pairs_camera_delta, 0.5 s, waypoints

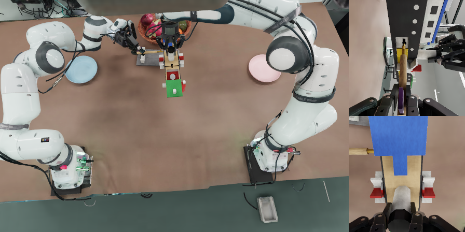R -15 -306 992, 2 62 79, 100 -8 3, 31. L -172 -342 1095, 77 59 -24, 2 -40 -92, 13. Camera 1121, -1 -34 -94

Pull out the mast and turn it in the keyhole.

R: position x=+1 y=+1 z=-1 rotation rx=-0.4 ry=+0.1 rz=-0.4 grip=-30 | L: position x=+0 y=+1 z=+1 rotation rx=+0.3 ry=+0.0 rz=-0.7 grip=-12
